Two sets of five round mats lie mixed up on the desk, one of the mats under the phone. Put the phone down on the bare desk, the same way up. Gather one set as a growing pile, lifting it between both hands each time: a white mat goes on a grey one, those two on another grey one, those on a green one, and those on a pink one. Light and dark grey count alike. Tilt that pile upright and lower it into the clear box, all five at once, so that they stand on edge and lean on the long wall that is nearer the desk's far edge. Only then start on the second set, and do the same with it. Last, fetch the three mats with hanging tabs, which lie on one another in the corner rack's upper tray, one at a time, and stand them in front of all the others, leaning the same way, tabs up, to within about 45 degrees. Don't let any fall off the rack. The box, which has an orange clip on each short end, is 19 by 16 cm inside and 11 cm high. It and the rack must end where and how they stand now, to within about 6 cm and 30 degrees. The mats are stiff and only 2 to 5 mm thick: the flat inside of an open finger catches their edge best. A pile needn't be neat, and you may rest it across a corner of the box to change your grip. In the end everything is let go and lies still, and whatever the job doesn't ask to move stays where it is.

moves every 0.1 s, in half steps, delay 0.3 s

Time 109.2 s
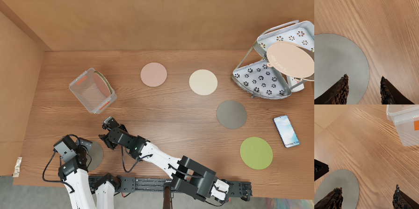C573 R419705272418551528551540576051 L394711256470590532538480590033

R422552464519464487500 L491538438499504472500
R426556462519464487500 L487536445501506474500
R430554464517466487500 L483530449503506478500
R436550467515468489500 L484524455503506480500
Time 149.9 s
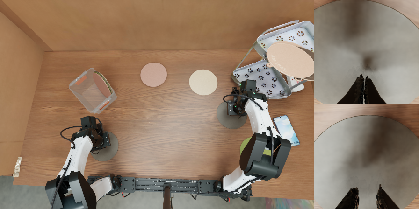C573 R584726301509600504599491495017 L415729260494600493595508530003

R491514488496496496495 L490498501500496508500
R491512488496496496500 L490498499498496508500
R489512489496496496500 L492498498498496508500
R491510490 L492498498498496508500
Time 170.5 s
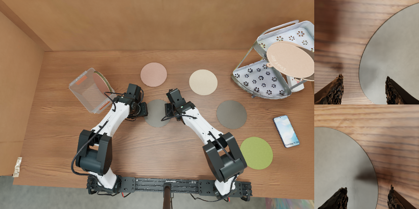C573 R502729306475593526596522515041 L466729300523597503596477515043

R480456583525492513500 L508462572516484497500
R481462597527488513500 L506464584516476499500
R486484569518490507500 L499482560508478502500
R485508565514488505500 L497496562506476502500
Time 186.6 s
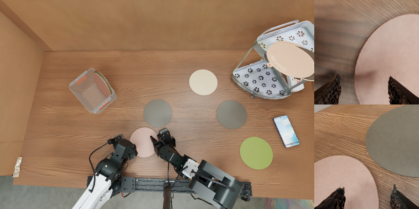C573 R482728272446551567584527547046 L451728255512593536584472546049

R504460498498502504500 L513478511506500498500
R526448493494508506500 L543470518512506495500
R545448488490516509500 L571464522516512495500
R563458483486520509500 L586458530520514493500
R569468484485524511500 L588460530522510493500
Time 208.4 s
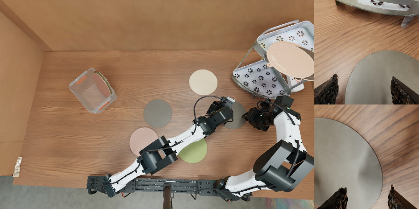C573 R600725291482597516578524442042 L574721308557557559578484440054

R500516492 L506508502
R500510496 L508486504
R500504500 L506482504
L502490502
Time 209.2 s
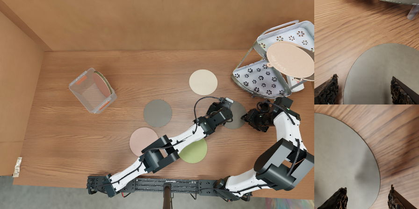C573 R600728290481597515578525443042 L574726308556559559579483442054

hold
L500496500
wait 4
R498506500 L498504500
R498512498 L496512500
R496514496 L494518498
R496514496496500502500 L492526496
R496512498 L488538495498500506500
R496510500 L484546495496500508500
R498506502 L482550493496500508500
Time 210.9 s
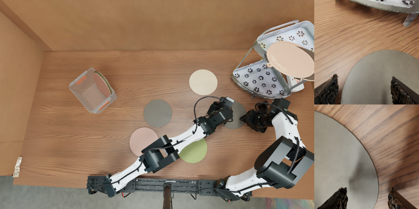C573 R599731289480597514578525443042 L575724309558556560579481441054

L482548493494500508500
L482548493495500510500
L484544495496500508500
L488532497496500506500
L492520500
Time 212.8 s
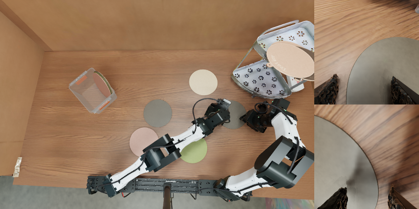C573 R599732289481597515577524440042 L574731309555557561580483443054

R469512516502494508500 L530540458490512501500
R463510518505492512500 L537536450490516499500
R461510518505494514500 L545534444488520499500
R461504516505494516500 L551524435486522497500
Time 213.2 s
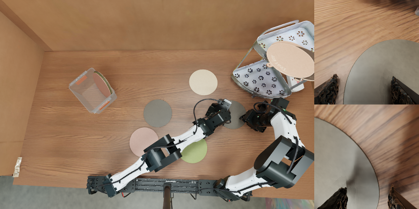C573 R599732290482597515577524441042 L575731309555556562580484443054

R461498518507494516500 L556512429486524495500
R457490526511492517500 L564500421486528493500
R455482530513492517500 L570488414486532491500
R458472534515492517500 L570472412487530489500
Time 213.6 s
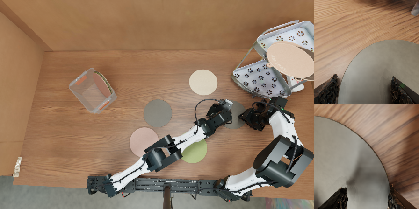C573 R598732292481597516577525442042 L576731309556557561580484442054

R458462536517492515500 L567456410487530487500
R460452538517492515500 L567442410487530485500
R462440540519494513500 L565426411489530485500
R462430546521494513500 L562420415489530485500
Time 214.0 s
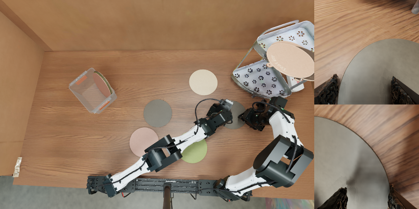C573 R598732292481597516577525442042 L576731309555557560580484442054

R461422550523494513500 L560412419491530482500
R449418551523494513500 L552402423493530480500
R438418547523496513500 L546390428495530478500
R422424546523496515500 L537382434497530476500
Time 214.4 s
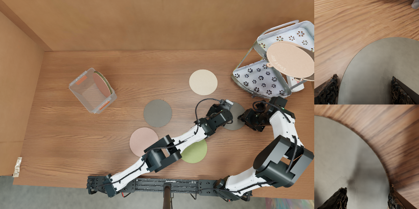C573 R596729290479597513577525441042 L574731307554561558580485441054

R412430545521496515500 L531374438499532474500
R400444539519496517500 L525386439499532474500
R391460532515496519500 L521396437499532474500
R389468530515496519500 L519406437499534474500
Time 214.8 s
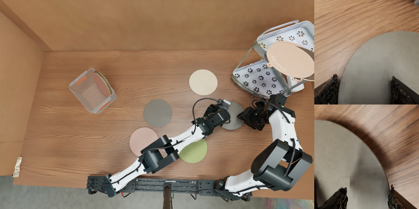C573 R592724292480597515577525441042 L569728307554562557580484442054

R388468534517498519500 L517406437499534474500
R386462534517498519500 L517402439501534474500
R384460534515498519500 L517400439501536474500
R382460534515498519500 L515402439501536472500
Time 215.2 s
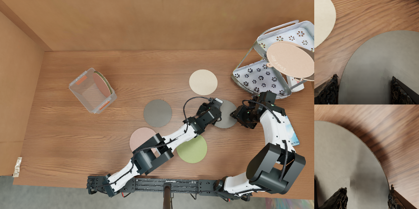C573 R580723293479597515577526441042 L557728308554563557580484442054

R380460534515498521500 L513406439501538472500
R376460532515498521500 L511410439501538472500
R374458533515498521500 L511410439501540474500
R369462531513498521500 L509412441501540474500
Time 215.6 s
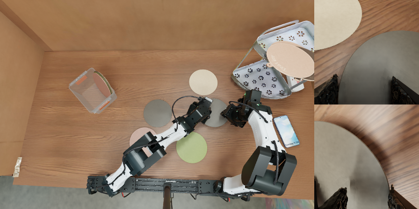C573 R568723295479597515577526441042 L545727310554562557580484442054

R367464531513498521500 L509414441501542472500
R395464527513498519500 L537416438503542472500
R399474525511496519500 L541430440501542472500
R397486525511494519500 L541444440501540474500
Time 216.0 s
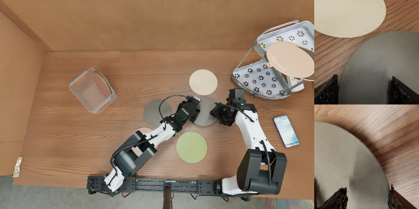C573 R554723297479597515577526441042 L531726311553562558580484443054

R397498525511490521500 L539462440499538476500
R409508521509490522500 L549476439497538478500
R440516509503492516500 L551484447497532482500
R462518502501492510500 L548492459497526484500
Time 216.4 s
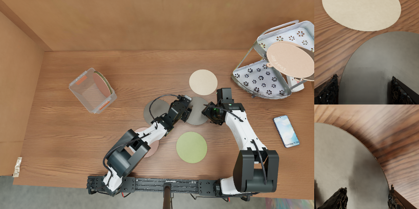C573 R546725298479596517577527442042 L523728313553561559581484443054

R468508506503492510500 L552490459497524486500
R480502501502494508500 L537490472497518490500
R490500499502494504500 L523486483500512492500
R496498494502494502500 L514484493502508494500
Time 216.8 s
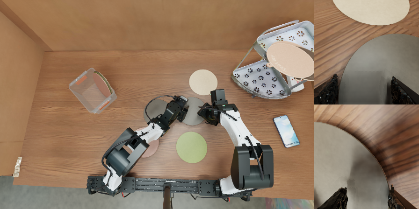C573 R545729297479597515577526441042 L522729313554560559580484442054

R502498494502496500500 L506482500504504494500
R506498496502496498500 L500482506504502496500
R510496497 L496484508504500498500
R512492497502496496500 L493484510
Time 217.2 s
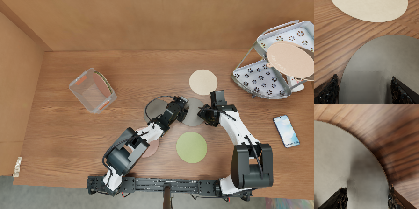C573 R545730296479597514577525441042 L522730312556560558579483441054

R512488495 L491484512
R516486493502498498500 L489484511502500498500
R518484491 L491484511
R518482493 L494484506
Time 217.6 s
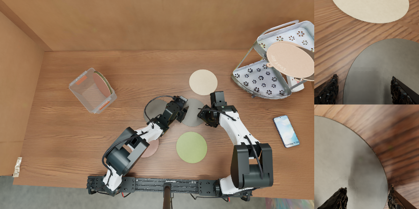C573 R545731295479597513578525442042 L520730313555560559580483442054

R512478497 L500484502
R510476503506500498500 L506484500
R508478504506500498500 L508482498
R508478506506500498500 L508482498
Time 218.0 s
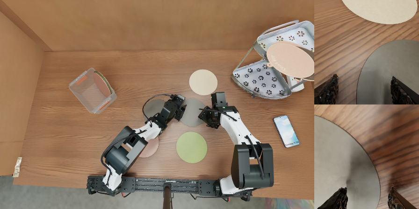C573 R546731293479597511578523441042 L518730315554560559581484443054

R508478506506500498500 L506482500
R508478506506500498500 L504482500
R508482506506500498500 L504484502
R506488506 L502484502
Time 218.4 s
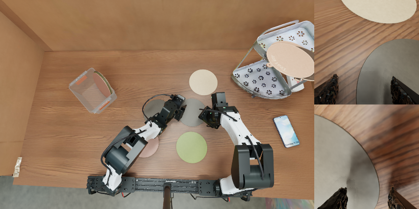C573 R546730293479597512578523441042 L519730314555560558580483442054

R504496502 L502484502
L502486502
L502492502
hold
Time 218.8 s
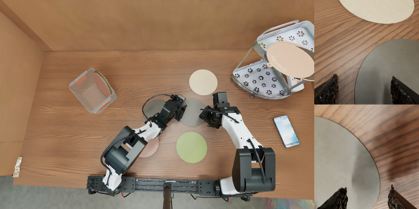C573 R547729293479597513578524442042 L519729314556559558579483442054

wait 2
R501488510504500500500 L504484508
R501476518 L511468513504500498500
R510468546508502498500 L526456545510500493500
R522464575514504495500 L540448574514502491500
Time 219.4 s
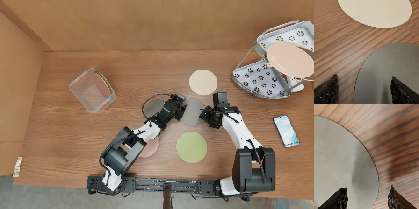C573 R547728293480597513578524442042 L518729314555561557580483442054

R526470581514506493500 L542454586512502491500
R528492575506506494500 L538482586508502494500
R530508573502508492500 L536512580504504496500
R532512576502508492500 L540520582504504496500
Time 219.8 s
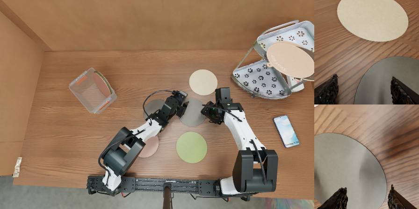C573 R550720304482596522577528442042 L524718323558554561579483440054

R534512580504508492500 L540516586506504496500
R534514582506508492500 L543510588508504494500
R534518580504508492500 L541512588508506494500
R532524578504508492500 L540518586508506496500
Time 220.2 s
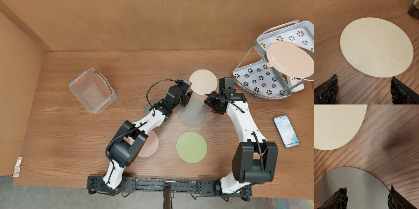C573 R555719317486595527576528441042 L529718336560550562577483439054

R530526575504508494500 L536524580506506496500
R527528565502508494500 L534526568506504496500
R525528555502508494500 L529526557504504496500
R516528535498506496500 L518526537
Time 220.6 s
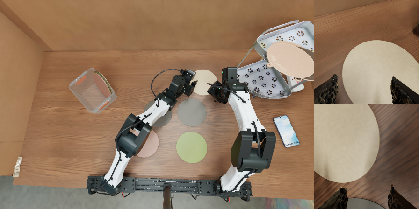C573 R559718328490594531575528440042 L535717348563546563576483437054

R511534527498506498500 L514530531
R509538528498506498500 L512534529502502500500
R509542528498506498500 L512536529
R509540528500506498500 L509540526
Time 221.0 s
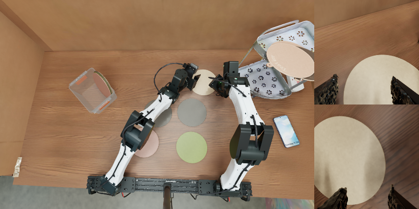C573 R562719335493594534574528439042 L538717355564543563575483436054

R507534524 L505538520500500500500
R505532514 L503536514
R504534506496504500500 L498538508
R502540498494504502500 L498538506498500500500
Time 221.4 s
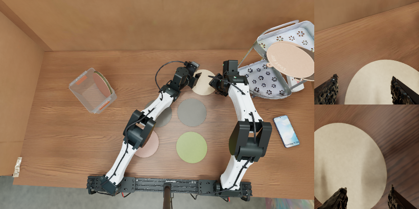C573 R563721337495594534574527439042 L540719358565543563574484435054

R502544494492504502500 L496544504
R502544494490504503500 L496546502
R500544494490504503500 L496546504
R500544494492504502500 L496546502
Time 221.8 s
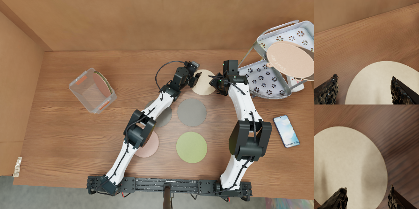C573 R564721338495593535574527438042 L540719358565542563574484435054

R498542494492504502500 L496546502
R498542494492504502500 L496546502
R498542494492504502500 L496546504
R498536494492504500500 L496542502
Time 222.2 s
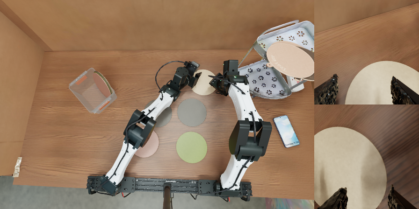C573 R564721338495594535574527438042 L540719358565542563574484435054

R500524494 L498522504
R500510498 L502494506
L504480506
L506480506
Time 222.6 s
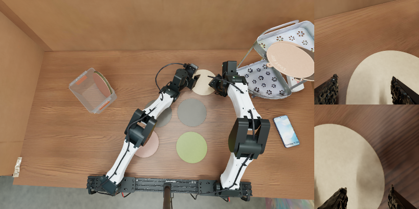C573 R564726337495595532573526436042 L539727357564545562574483436054

L504486504
L502490502
L502496500
hold
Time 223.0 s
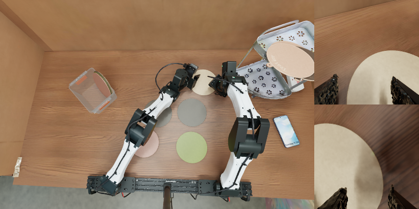C573 R564726337495595532572525436042 L539725358565544563574483435054

hold
R498506500 L500508498
R498512498 L498514496
R498516496 L498520494498500502500
R500520494 L496532492494500504500
R500520494496500502500 L495540490494500504500
R500518496 L493544490494500504500
